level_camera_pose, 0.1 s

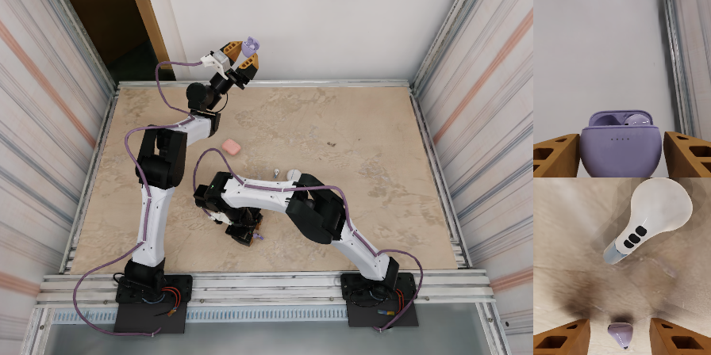R -42 924 325, 28 95 -12, 42 -1 91, 35. L -55 625 749, 66 -52 53, 66 8 -75, 49. Camera 939, 0 87 49, 100 0 0
R490731331528595488542499591035 L486656437566448553566508425049

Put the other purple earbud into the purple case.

R490731331528595488542499591037 L487657438566448554566508425006
